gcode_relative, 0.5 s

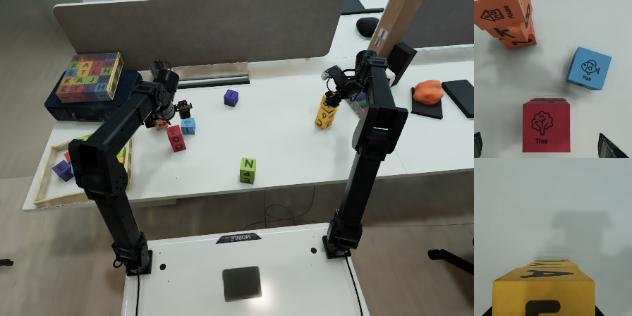R 501 -391 135, 41 26 -87, 50 -86 -1, 43. L 438 208 165, 46 13 -88, 24 -97 -1, 76. Camera -193 4 843, 55 -3 -83, -8 -100 -2

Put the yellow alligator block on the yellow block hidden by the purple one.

T1 G91 G1 X-1.2 Y0.3 Z0.4 A0.0 B0.1 C-0.3 S77.7
T2 G91 G1 X0.0 Y0.0 Z0.0 A0.0 B0.0 C0.0 S77.6
